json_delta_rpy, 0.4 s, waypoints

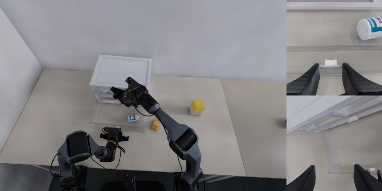R 344 79 260, 34 48 -81, -25 -78 -57, 50. L 253 103 39, 82 -4 -56, -5 -100 -1, 29. Camera -105 -49 1016, 53 0 -84, 5 -100 3

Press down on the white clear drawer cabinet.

{"right": {"position": {"x": 53.8, "y": -19.6, "z": 41.9}, "rotation": {"roll": -13.7, "pitch": -19.5, "yaw": 20.7}, "grip": 0.51}, "left": {"position": {"x": 0.1, "y": 0.0, "z": 0.0}, "grip": 0.19}}
